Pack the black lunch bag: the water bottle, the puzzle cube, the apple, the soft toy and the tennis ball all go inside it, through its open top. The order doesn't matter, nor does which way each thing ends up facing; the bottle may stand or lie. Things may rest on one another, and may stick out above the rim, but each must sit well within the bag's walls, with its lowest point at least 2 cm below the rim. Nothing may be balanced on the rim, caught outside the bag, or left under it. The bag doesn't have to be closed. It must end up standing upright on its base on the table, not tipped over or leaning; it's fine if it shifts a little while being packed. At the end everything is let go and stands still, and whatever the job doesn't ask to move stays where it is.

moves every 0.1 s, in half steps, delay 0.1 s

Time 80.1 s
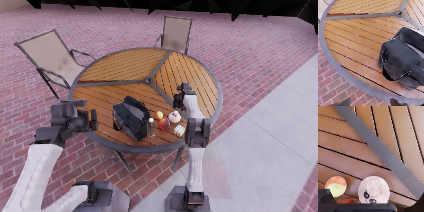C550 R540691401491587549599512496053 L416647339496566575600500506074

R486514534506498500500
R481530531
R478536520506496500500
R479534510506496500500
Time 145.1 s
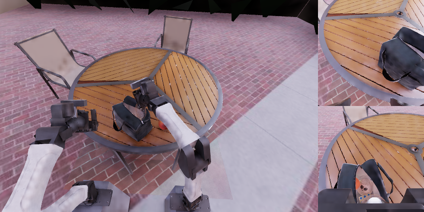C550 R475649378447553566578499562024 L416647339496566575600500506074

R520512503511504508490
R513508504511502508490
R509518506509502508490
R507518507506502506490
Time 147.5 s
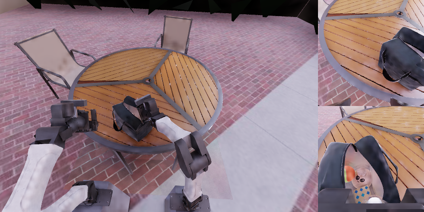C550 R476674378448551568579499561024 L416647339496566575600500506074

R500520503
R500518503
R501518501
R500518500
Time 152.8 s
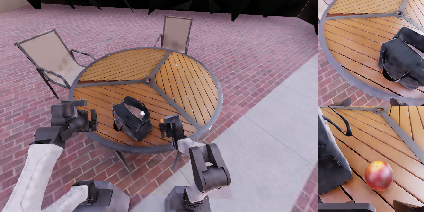C550 R519699363471555578594500535074 L416647339496566575600500506074

R515524493499508499500
R511516500500506500500
R509510508503506500500
R506508511503506500500
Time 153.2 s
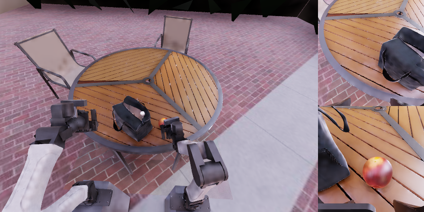C550 R520702363471554579594500534074 L416647339496566575600500506074

R506510511503506500500
R504508513503506500500
R506506511503506500500
R506504506
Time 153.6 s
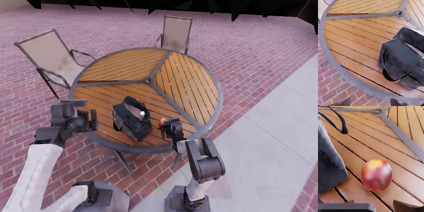C550 R520704365471551581594500534074 L416647339496566575600500506074

R506500503
R507498501
R506498500
R506498500
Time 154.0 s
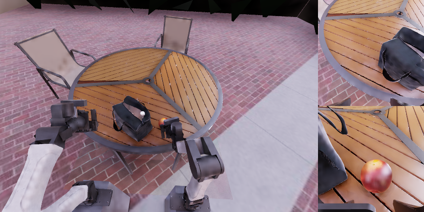C550 R520704366471551581594499533074 L416647339496566575600500506074

R506498500
R506498500
R506498500
R506498500
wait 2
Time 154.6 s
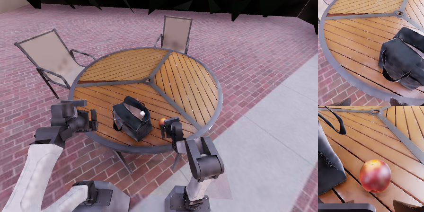C550 R520704366473551582595499532074 L416647339496566575600500506074

hold
R502514516
R500532531503502500500
R486540551500500500500
R474532567
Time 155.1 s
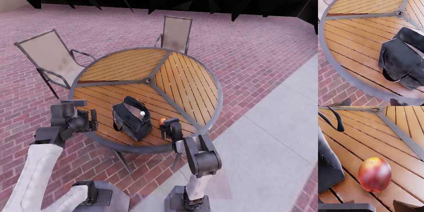C550 R520709367473552581595499532074 L416647339496566575600500506074

R471506570504498501500
R474494561
R476492547
R476494541
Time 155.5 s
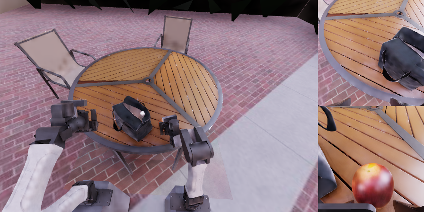C550 R519712376474552581595500531074 L416647339496566575600500506074

R476468536507498501486
R479438536513498501486
R483448528510498501460
R486458526510498501460
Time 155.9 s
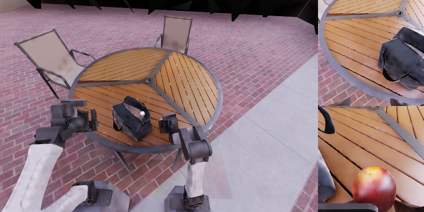C550 R518712379474553580595500531072 L416647339496566575600500506074

R489464523510498501460
R490468521510498501460
R492474520510498501490
R493480518508498500490
R495486517506498500490
R495486517506498500490
R493484516507498501490
R492484517507498501490
R490486516506498500490
R490486516506498500490
R492486517507498501490
R493486516507498501490
R493486516506498500490
R490486516506498500490
R490484516506498500490
R492484517506498500490
R493484516506498500490
R493484516507498501490
R493484516507498501490
R490486516506498500490
R490486516506498500490
R490484516506498500490
R493484516506498500490
R493484516506498500490
R493484516507498501490
R493484516506498500490
R492486514506498500490
R490484516507498501490
R490484516506498500490
R492486514506498500490
R493484516506498500490
R490442524514498503490
R489400534521498504490
R493366535517500505490
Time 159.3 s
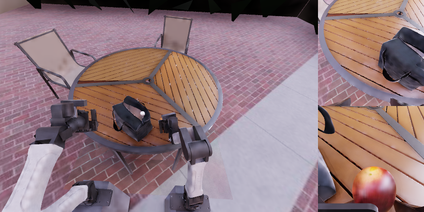C550 R518712378474554580595500531072 L416647339496566575600500506074

R496334541517502508490
R491340552526502511490
R491362558531502511490
R485354544520502511490
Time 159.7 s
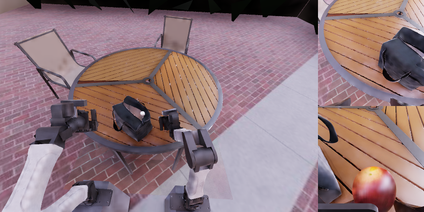C550 R518702379474556579595502530072 L416647339496566575600500506074

R481334531509502514490
R481336537517502514490
R479342550533500515490
R469334540526502517490
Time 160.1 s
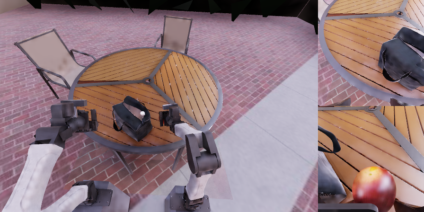C550 R517692380475560576596506527072 L416647339496566575600500506074

R456326525513502518490
R461340526517502517490
R466350534530500515490
R451360527520504517490
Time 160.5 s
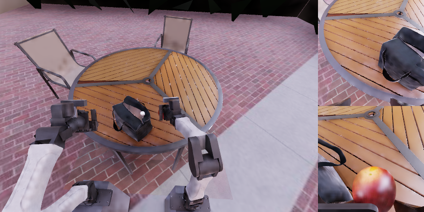C550 R515681382475561575597511524072 L416647339496566575600500506074

R435368523503508520490
R401350524503512525490
R417370531513510524490
R410382521510514527490
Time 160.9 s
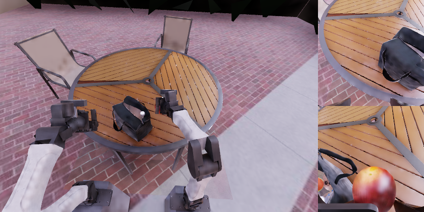C550 R507667383474562574597518519072 L416647339496566575600500506074

R415414509500516523490
R407420509500518523490
R400418508504516524490
R422426508507514521490
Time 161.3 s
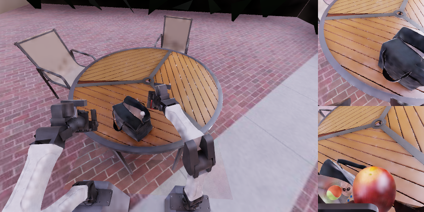C550 R494659383474563573596526511072 L416647339496566575600500506074

R425432505507514521490
R422440502503516520490
R407444498500518523490
R417448499503514520490
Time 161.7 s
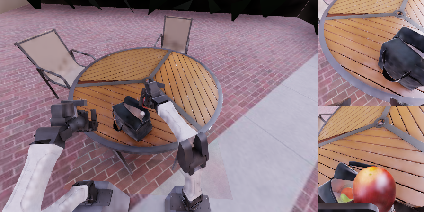C550 R483655382476565572595532503072 L416647339496566575600500506074

R418454498502514521490
R418460498502516521490
R409464498500518523490
R421464495502514521490
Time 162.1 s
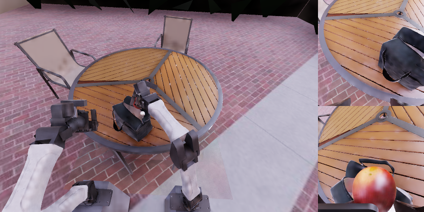C550 R471656381477567570593537495072 L416647339496566575600500506074

R422476497499516521490
R422486502499518521490
R415494507497522523490
R429492501500516520490
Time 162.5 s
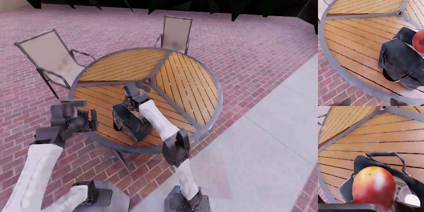C550 R460659379479570568590542485072 L416647339496566575600500506074

R438502509500516520490
R447508523500518520490
R447518535500520520490
R458510526502516516490
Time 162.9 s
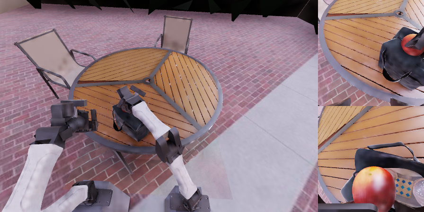C550 R452667381480572566586545476072 L416647339496566575600500506074

R469516529503514514490
R476514536506514514490
R479510544507516515490
R483500537507514513490
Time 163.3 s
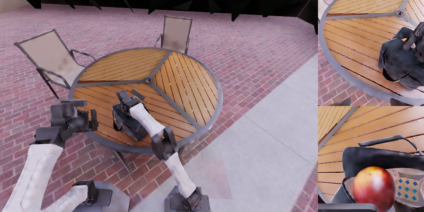C550 R450678384484575564582546467072 L416647339496566575600500506074

R488498527507510510490
R492492523510508510490
R493488521510506510490
R500494511506506506490
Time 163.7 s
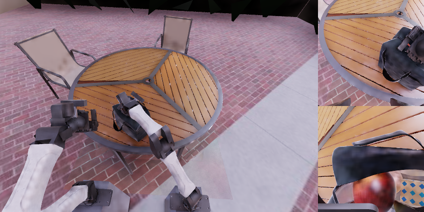C550 R448684387485574565580548464072 L416647339496566575600500506074

R503492508503504503514
R500486508504504504500
R499488510503502503500
R500494508
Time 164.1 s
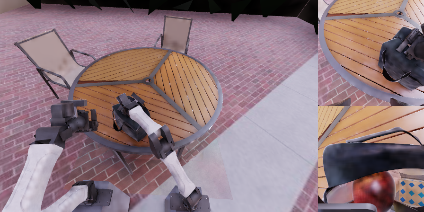C550 R448686387486575564580547462073 L416647339496566575600500506074

R499500507501500501500
R500506506
R499508504500500500500
R499508504
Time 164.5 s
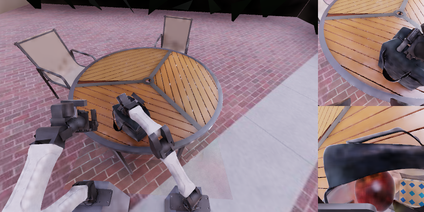C550 R448686387485575564579548462073 L416647339496566575600500506074

R500508503
R499508504
R499508504
R499508504
R499508504
R499508504
R499508504
R499508504
R499506504
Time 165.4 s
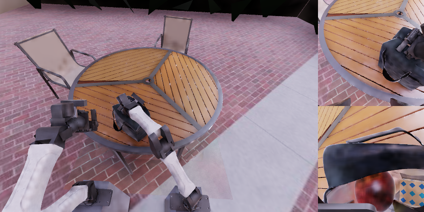C550 R448687387486575564579548462074 L416647339496566575600500506074

R499500504
R500492503
R500492503
R500494503
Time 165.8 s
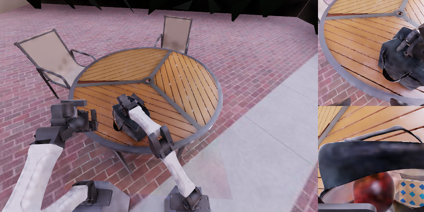C550 R448688387486575564580547462074 L416647339496566575600500506074

R500494503
R500494503
R500494503
R500494503
R500494503
R501494501
R501494501
R500496500
R500496500
R500496500
R500496500
R501450501507500504500
R504402504513500510500
R509378503516496507500
R510356501518494507500
R517348489520486500500
R528350474520480494500
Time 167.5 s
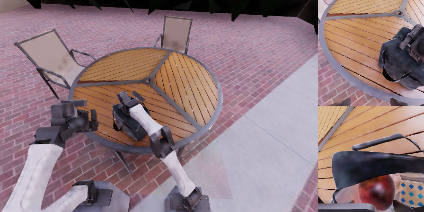C550 R449681388486575565580548463074 L416647339496566575600500506074

R546356456521470487500
R563366441521462481500
R571394433520460477500
R570420431517458474500
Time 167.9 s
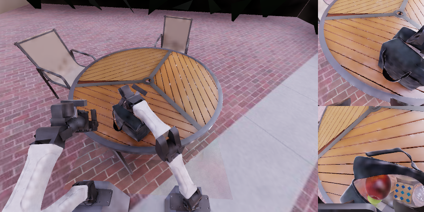C550 R456663383482570569586545477074 L416647339496566575600500506074

R557450439510462476500
R557468439510462476500
R563476439511462477500
R566476438511464477500
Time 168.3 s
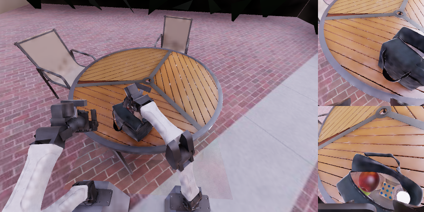C550 R466657375479568570593535493074 L416647339496566575600500506074

R567470440514464480500
R569470438515464481500
R567476437514464480500
R569486436513464479500
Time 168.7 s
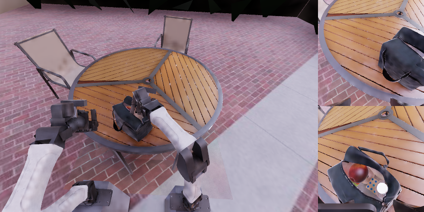C550 R478655368477567570596525508074 L416647339496566575600500506074

R567496437511462477500
R570506434510462476500
R563504439510464479500
R555500441511468483500
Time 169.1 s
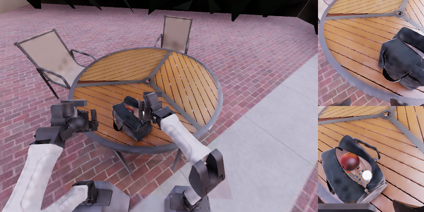C550 R490656360474567569596514523074 L416647339496566575600500506074

R543496450511470486500
R535496456510474490500
R528496463508478491500
R519498469506482494500
